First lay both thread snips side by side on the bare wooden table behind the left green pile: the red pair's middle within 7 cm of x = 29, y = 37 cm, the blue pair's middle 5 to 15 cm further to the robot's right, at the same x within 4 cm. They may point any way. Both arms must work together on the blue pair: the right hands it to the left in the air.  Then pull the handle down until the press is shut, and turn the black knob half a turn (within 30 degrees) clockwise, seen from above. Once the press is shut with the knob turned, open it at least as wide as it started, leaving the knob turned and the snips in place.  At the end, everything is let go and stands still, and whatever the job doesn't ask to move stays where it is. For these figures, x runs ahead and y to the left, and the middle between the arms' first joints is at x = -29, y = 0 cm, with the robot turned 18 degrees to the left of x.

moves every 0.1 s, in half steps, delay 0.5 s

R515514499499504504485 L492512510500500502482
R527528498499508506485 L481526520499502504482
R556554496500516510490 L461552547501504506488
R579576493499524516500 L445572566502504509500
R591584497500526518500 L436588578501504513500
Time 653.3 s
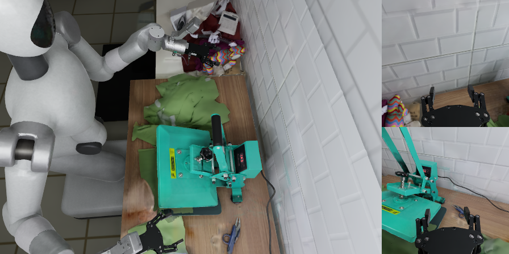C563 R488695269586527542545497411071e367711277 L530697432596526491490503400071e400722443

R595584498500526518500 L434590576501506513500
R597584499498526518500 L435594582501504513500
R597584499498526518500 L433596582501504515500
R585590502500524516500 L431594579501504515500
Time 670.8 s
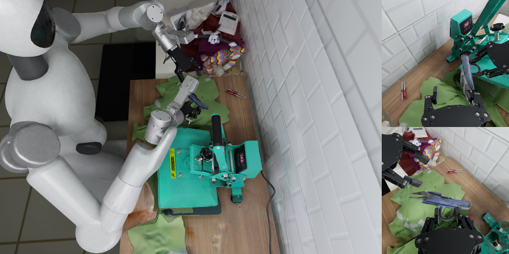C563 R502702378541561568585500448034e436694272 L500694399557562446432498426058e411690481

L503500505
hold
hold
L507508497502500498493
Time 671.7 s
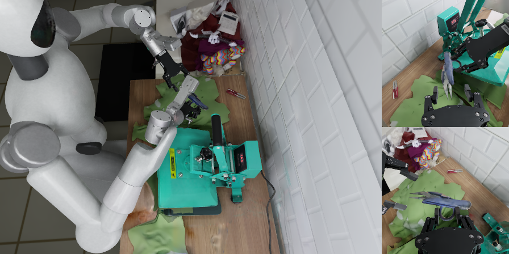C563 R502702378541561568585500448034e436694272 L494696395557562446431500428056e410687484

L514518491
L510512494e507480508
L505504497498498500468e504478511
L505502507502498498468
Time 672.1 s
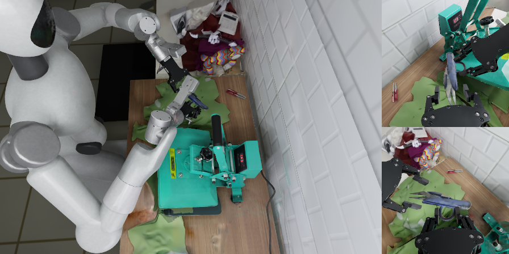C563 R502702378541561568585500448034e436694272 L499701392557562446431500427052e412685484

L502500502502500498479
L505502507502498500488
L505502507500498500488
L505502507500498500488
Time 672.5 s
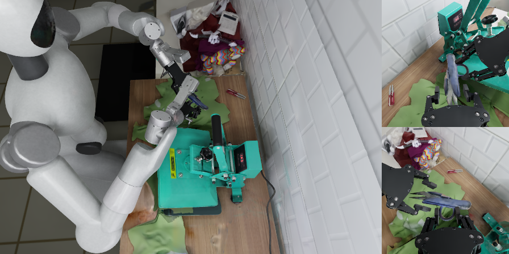C563 R502702378541561568585500448034e436694272 L501704391557562446431499427041e413684483

L505502507
L505502507
L505502507
L505502507
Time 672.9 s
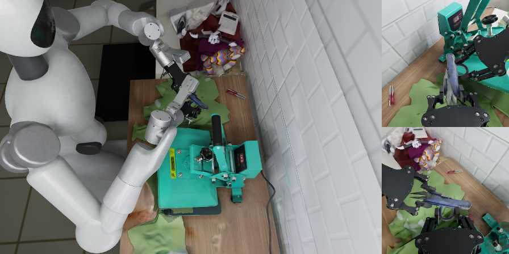C563 R502702378541561568585500448034e436694272 L501704390556562445431499428033e414683484

L505502507
L505502507
L505502507
L505502507
R500500500500500500516 L505502507
R500500500500500500516 L505502507
R500500500500500500512
L495498495
L497498495
L497498495
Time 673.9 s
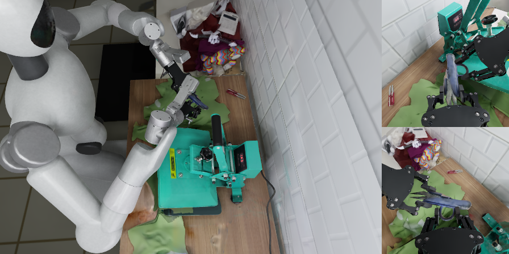C563 R502702378541561568585500448037e436694272 L501704391557562446431499427033e413683484

L497498495
L499498496
hold
R493488486
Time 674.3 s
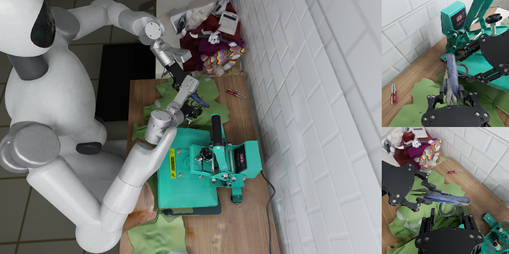C563 R502702378541561568585500448049e436694272 L502704392557562446432499427033e413683484

R485478474
R477472446494490499516 L511500517
R469470426486480497516e475396410 L519500533500498498490e492470517
R485474402478472489510e468366405 L545508565502492498490e487466520
R492484396472462486500 L562518583502492500490
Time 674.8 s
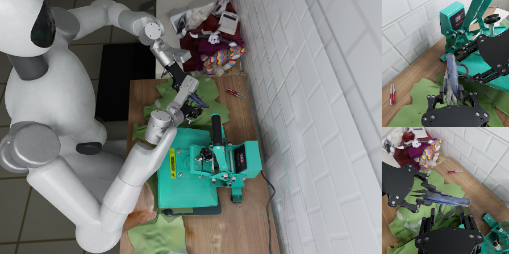C563 R502701377541561568585500448049e435691269 L501704391557562446431499427033e413682484

R495488394472460486500 L575548576502488500490
R492486398472460488500 L581574561502486500490
R491486400472460488500 L576590545500486502490
R490484404474460488500 L578594546500486502490
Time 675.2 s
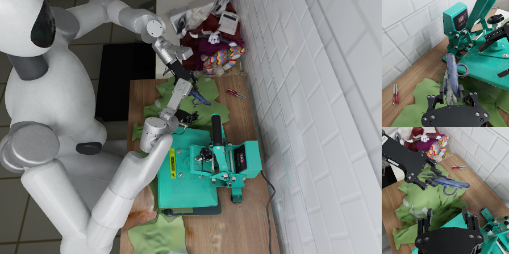C563 R494696365530565569593496463064e431679259 L506705397558562447432500426033e412680485

R490488406476460489500 L576596543499486504490
R490488408476458489500 L578596544500486502490
R492494406476458489500 L579594542500486500490
R501484400472458486500 L577592541500486502490
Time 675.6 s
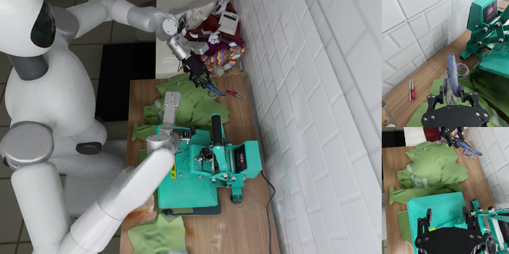C563 R490695345515577562599483498065e425662250 L523716411564561453440502420033e415681484

R510486390471452483500e475356513 L567590529500490502490
R514488372465444480500e478358524 L557590519500492500490
R523494356464440480500e483370531 L540590503e537532434
R529498351462440479500e489396532 L530590492
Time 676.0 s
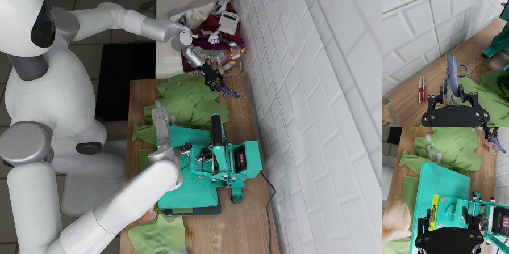C563 R486696328501586551593481531065e422651248 L540735421568561460448501415033e422687477

R537508371463448482500e507440526 L516570491
R540520411470456485500 L505548497
R537540443475460491500 L502526500
R538548457477464493500 L500518500
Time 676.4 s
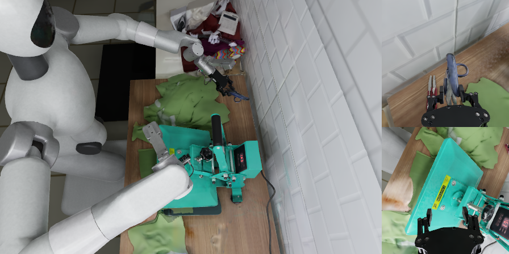C563 R487698312494593536577481561065e421635250 L552753425570561464453502412033e430692466

R533542470482470496500e535524510 L500512500
R526536477486476499500e530528504 L500508500
R515530487492486500500
R508520493496492501500
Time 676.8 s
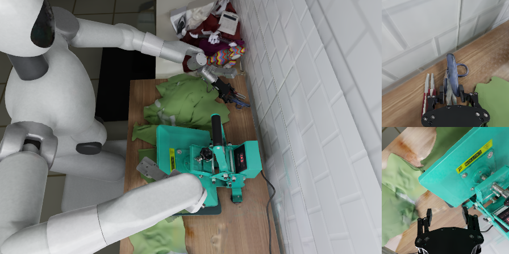C563 R495702290498599512548491587065e423625254 L554764424570561464453501412033e434695458

R505508497
R502504498
hold
hold
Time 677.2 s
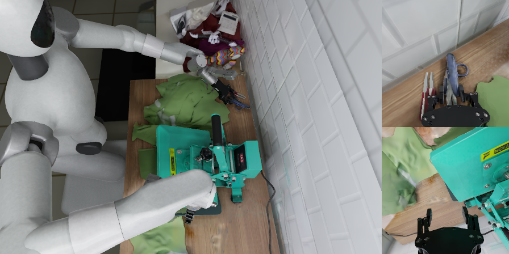C563 R501709285499600501531499595065e428628256 L554766424570561464453501411033e435695456

hold
L497502493
L494504489
L494504490500500500514
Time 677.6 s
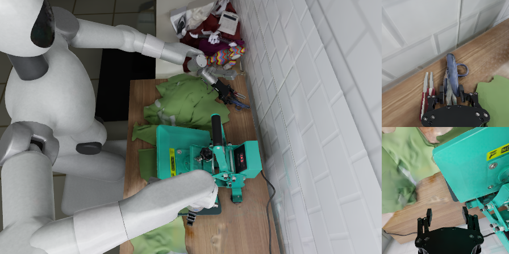C563 R502710284499600500530500595065e430628256 L554766424570561463453501412033e435696456

L495504497500498502514
L498504502502498502510
hold
hold
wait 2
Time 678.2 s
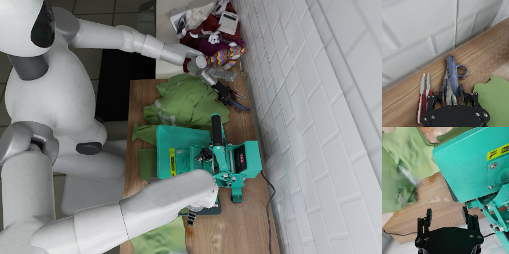C563 R502710284499600500530500596065e430628256 L554766422570561463453501412043e434696456

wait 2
L496486501
L493474503
L487446505
L479424504500502498500
L470406477506510493516
L462404451510516490516
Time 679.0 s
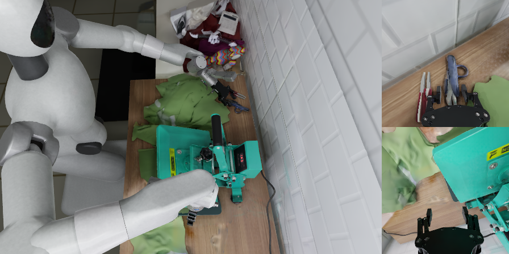C563 R502710284499600500530500596065e430628257 L553765422570562464453501412044e433695458

L458400429511520488510
L459400427513520487500
L459396425516522485500
L457396423515522487500
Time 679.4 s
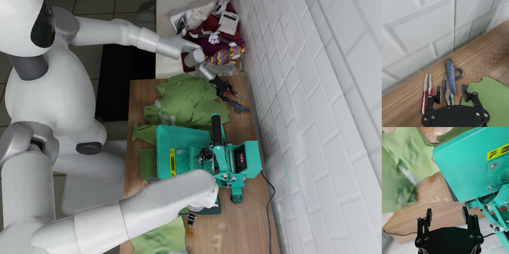C563 R502710284499600500530500596065e430628257 L549751421570562464452504413050e429693466

L457398425515522487500e507486504
L457396423515522487500e513486497
L456394419513522487500
L458392419514522485500
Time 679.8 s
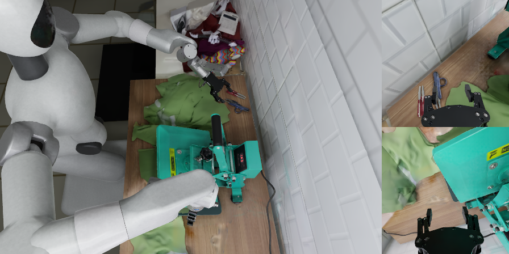C563 R502710284499600500530500596065e430628257 L540732406569560460440517422060e426689472

L456396421513522487500
L454396418515524487500
L456396419515524487500
L456396419513522487500
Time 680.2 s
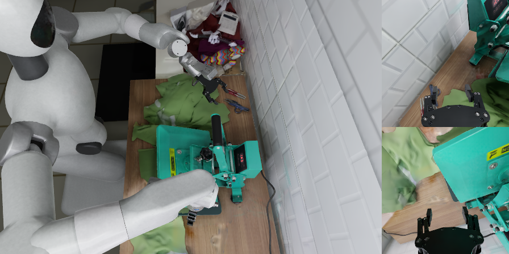C563 R502710284499600500530500596065e430628257 L531711391568559457431531434060e429684473

L456396421516522485500
L454396420516522485500e546410467
L456394421516522485500e540398466
L459394425516522485500
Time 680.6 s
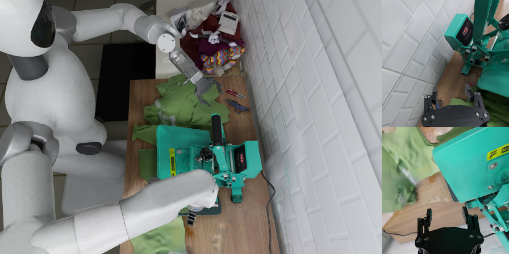C563 R502710284499600500530500596065e430628257 L522691375566559453425543450060e437675469

L457396425515522487500
L457398425515520487500
L473416428515518487500
L490434434515518487500e494392454
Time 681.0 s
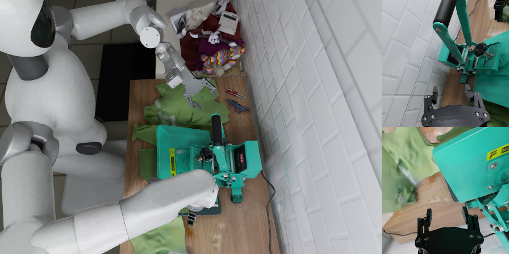C563 R502710284499600500530500596065e430628257 L512671359564558449423555467060e446660462

L516466446512514490500e490416461
L538488457510508490500
L533506472507506495500
L518506482
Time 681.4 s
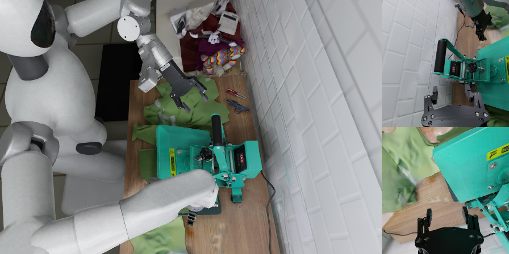C563 R502710284499600500530500596065e430628257 L504651344560558446425564485060e450640452

L510502494
Le496490499
Le496490501
L504498501
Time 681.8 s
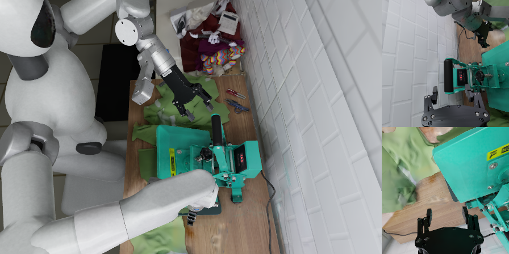C563 R502710284499600500530500596065e430628257 L508648334559559445428569496060e450628445

hold
hold
hold
hold
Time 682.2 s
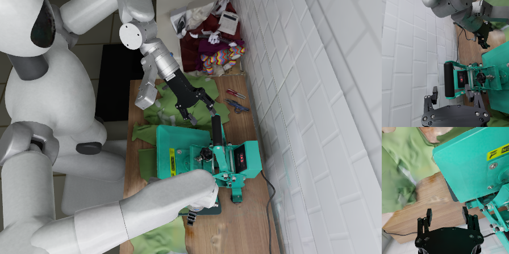C563 R502710284499600500530500596065e430628257 L509648333559559445428569496060e450627443

L510506494500500500491
L517514487500500500491
L529528480500500500494
L538538476
L540540474
L538536476
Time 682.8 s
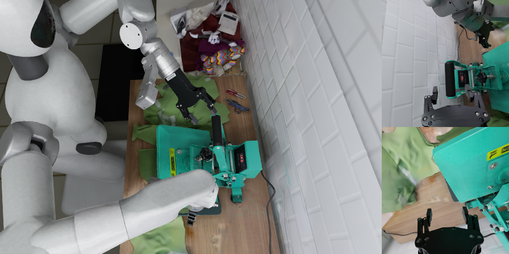C563 R502710284499600500530500596065e430628257 L510648333559559445428569496057e450627442

L527528481500500500500
L517520489
L508510493500500500477
L502504498500500500477
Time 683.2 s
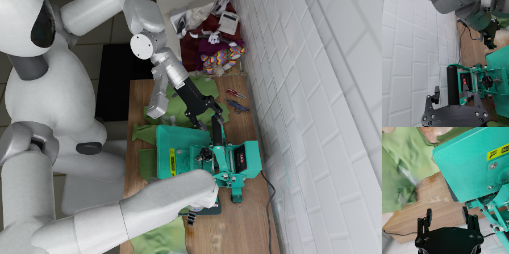C563 R502710284499600500530500596065e430628257 L518654328559558444428570496052e452629438

L500502500500500500485
L504496501498500498495
L506496501
L506494501
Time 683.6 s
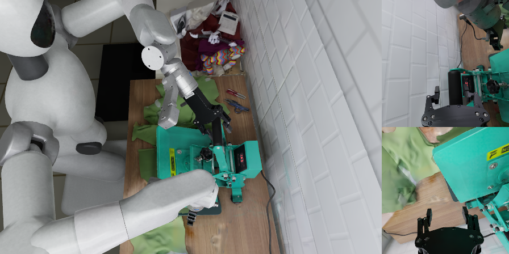C563 R502710284499600500530500596065e430628257 L522658325559558444428570496044e453631435

L506494501
L496498501
L485500501
L461512500501500496500
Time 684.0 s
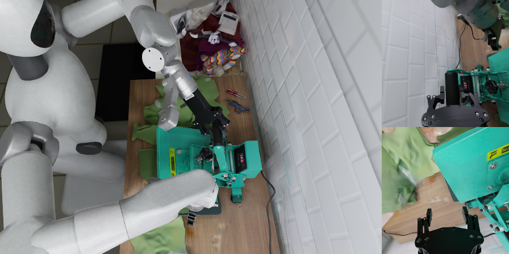C563 R502710284499600500530500596065e430628257 L521659325558559444428569497030e453631435

L439526497
L420544493500502498500
L414552491
L412562491500502500500e506538510
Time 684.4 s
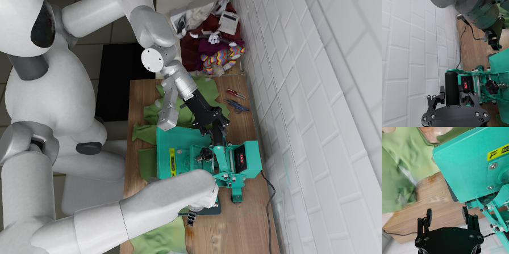C563 R502710284499600500530500596065e430628257 L520658325560558444429570496029e454633436

L418564492500502498500e507540504
L427570496501502496500
L429576495500502498500
L430580493500504498500e506562491
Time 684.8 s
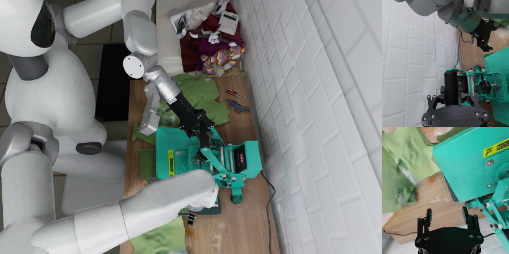C563 R502710284499600500530500596065e430628257 L507665325563556445432573496029e454638438

L434582492e502546490
L444588496502502498500
L449590497503502497500
R497500514500492500500 L454598496
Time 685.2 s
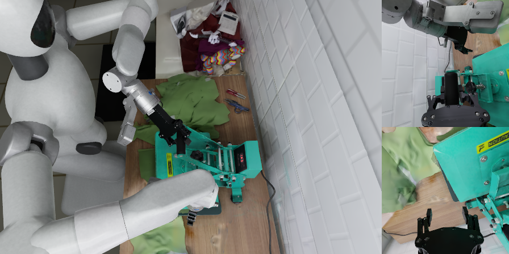C563 R502710284499600500530500596065e430628257 L493678324565553446435576495029e456648438

R496498528500482498500 L462600498502502498500
R492496556500464500500 L471600502e494538489
R487496577500452500500 L479604504502498498500e497524487
R486496591500446500500 L491598504503498497500
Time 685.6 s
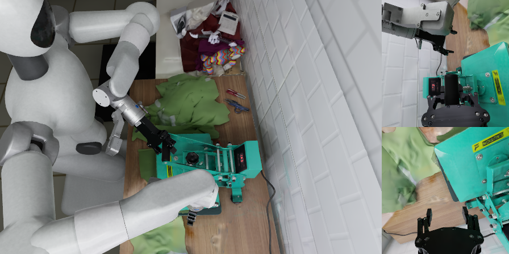C563 R502710284499600500530500596065e430628257 L482693323567550445438578496029e456660436

R484496593500444500500 L497598505504500499500
R484498593498442500500 L503576507
R483498595500442502500 L508562510504498499500
R482500590500444502500 L508544508
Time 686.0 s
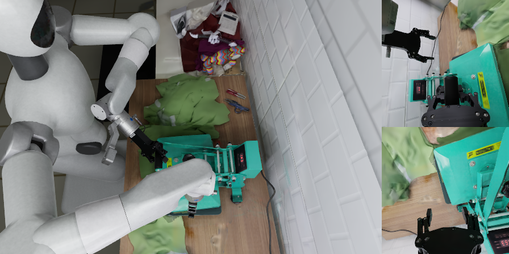C563 R500709294500600500506500600065e432628259 L476711322568547444440580495029e455670433

R485500585500442500500 L508530508
R490494553496438499500e504400593 L508518508
R490496537496432499500e504438564 L508512508e503490495
R488502518494438501500e502468535 L508510508e506486493
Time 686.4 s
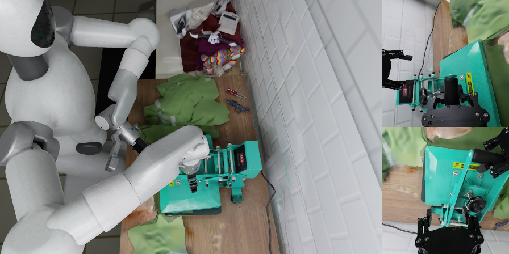C563 R498708313500600500465500594065e438624265 L474726322567547443441581497029e454674431

R486506507495446503500e505492513 L508508508
R489506502497466503500 L508506508
R493504503500484502500 L508506508
R498504502 L508508508
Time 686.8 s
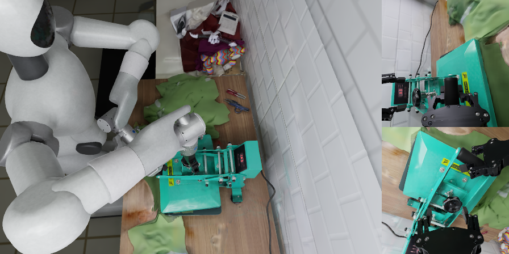C563 R497709325502600502439500579065e441616274 L475729322568547443441581496029e454675431

L508508508
L508506508
L508506508
L508508508
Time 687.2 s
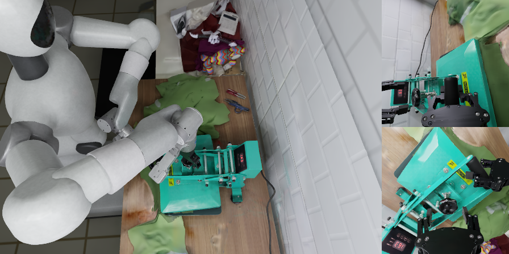C563 R496710325500600499421501561065e441614277 L475729322568547443441581497029e455674430

L508508508
L508506508
L508506508
L508510508
L510514510
L510516510502496498500
L510516510
L510518510
L510518510
L512518511
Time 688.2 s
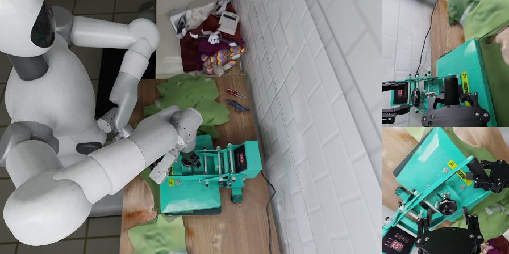C563 R496710325500600499420501560065e441614277 L475729322567547443441581497029e455674430

L512518511
L512518513504496499500
L512518513504496499500
L512516511504496501500
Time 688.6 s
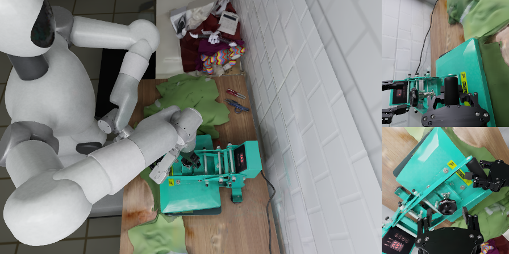C563 R496710325500600499420501560065e441614277 L475731322568547443442581496029e454675430

L512518511
L512520511
L500500500500500500500
hold
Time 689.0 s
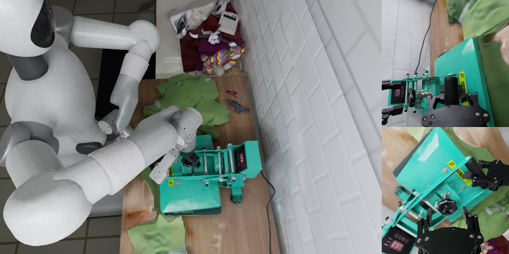C563 R496710325500600499420501560065e441614277 L475732322568546444442581496029e454675430

hold
hold
R503504505
R504510509
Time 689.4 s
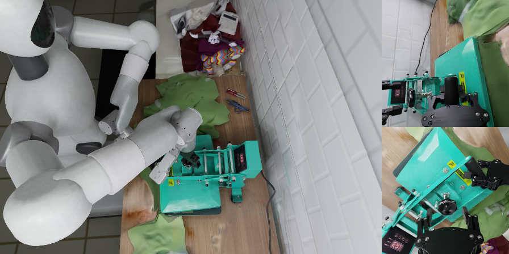C563 R496710325500600499420501560065e442614277 L475732322568546443442581496029e454676429

R506520511
R505526513502500502500
R502528509
R502526502
R500520500
R498514498
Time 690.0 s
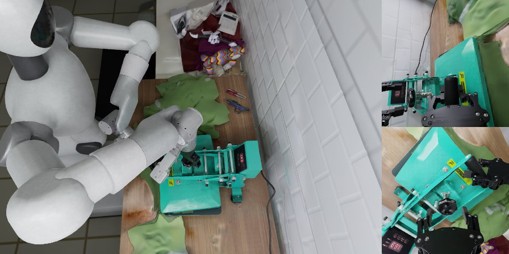C563 R496712327501600500420501560065e443615278 L475732322568546443442581496029e454676429

R498506498498500500495
R498502500498500500495
R500502500500500500494
R500500500500500500494
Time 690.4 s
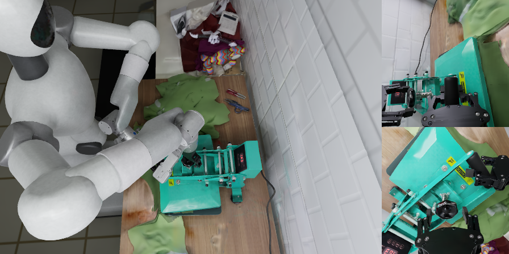C563 R497717328500600501420499560065e445617279 L475732322568546443442581496029e454676429

R500500498500500500494
R500500498500500500494
R500500500500500500494
R500500500500500500494
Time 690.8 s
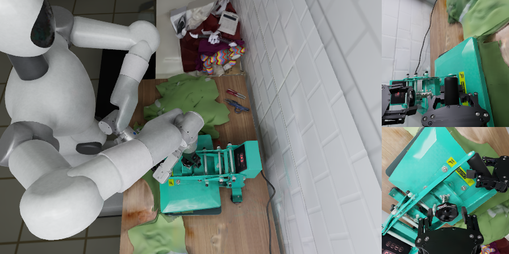C563 R497718328500600500420500560060e445617279 L475732322568546443442581496029e454676429

R500500500500500500494
R500500500500500500494
R500500502500500500495
R500500502500500500495
